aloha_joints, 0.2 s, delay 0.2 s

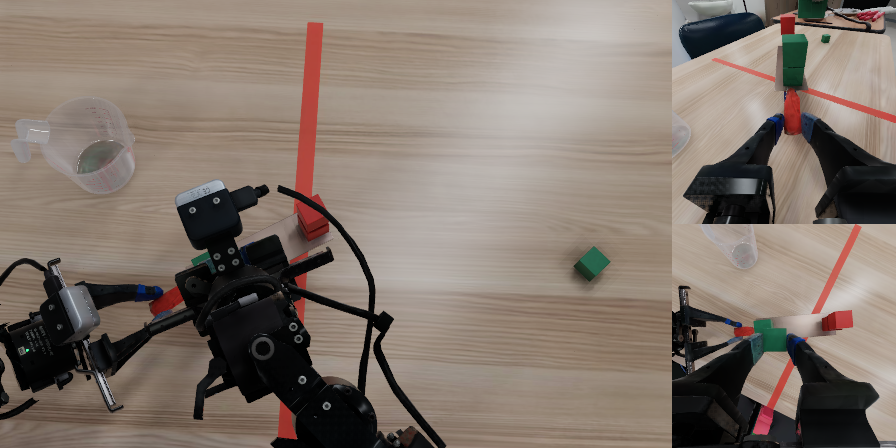R joints 9 3 -47 103 1 -21 -70, 266 51 157, 52 28 -81, 47 -89 0, 24. L joints -12 -41 61 44 -12 -24 -56, 241 129 66, 50 -82 -28, -86 -51 -3, 19. Camera 56 -65 908, 32 2 -95, 7 -100 0
[-0.216, -0.714, 1.057, 0.773, -0.215, -0.418, -0.979, 0.21, 0.150, 0.044, -0.823, 1.792, 0.017, -0.358, -1.226, 0.26]

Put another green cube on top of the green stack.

[-0.216, -0.714, 1.057, 0.773, -0.215, -0.418, -0.979, 0.00, 0.233, 0.056, -0.899, 1.736, 0.091, -0.384, -1.201, 0.00]
